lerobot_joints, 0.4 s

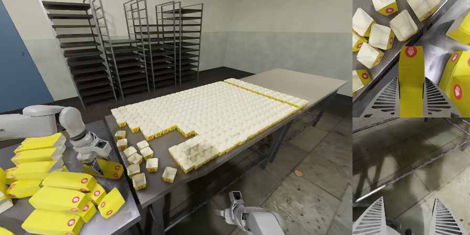R joints -68 0 1 -101 1 -55 0, 421 -235 -224, 48 0 -88, -2 -100 -1, 119. L joints -43 82 113 -108 1 14 -59, 502 388 57, 19 -5 -98, -96 20 -19, 60. Base. Camera 42 27 631, 84 1 -54, 0 -100 -2
{"right_j1.pos": -67.8, "right_j2.pos": -0.1, "right_j3.pos": 0.8, "right_j4.pos": -101.5, "right_j5.pos": 0.9, "right_j6.pos": -55.2, "right_j7.pos": -0.1, "right_grip.pos": 99, "left_j1.pos": -42.5, "left_j2.pos": 82.2, "left_j3.pos": 112.9, "left_j4.pos": -108.0, "left_j5.pos": 0.8, "left_j6.pos": 13.8, "left_j7.pos": -58.7, "left_grip.pos": 50, "forward.pos": 0.0, "left.pos": 0.0, "turn_left.pos": 0.0}

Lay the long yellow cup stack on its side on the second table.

{"right_j1.pos": -67.8, "right_j2.pos": -0.1, "right_j3.pos": 0.8, "right_j4.pos": -101.5, "right_j5.pos": 0.9, "right_j6.pos": -55.2, "right_j7.pos": -0.1, "right_grip.pos": 99, "left_j1.pos": -44.3, "left_j2.pos": 83.3, "left_j3.pos": 112.0, "left_j4.pos": -109.2, "left_j5.pos": 0.8, "left_j6.pos": 13.9, "left_j7.pos": -61.2, "left_grip.pos": 47, "forward.pos": -0.1, "left.pos": 0.1, "turn_left.pos": 0.0}
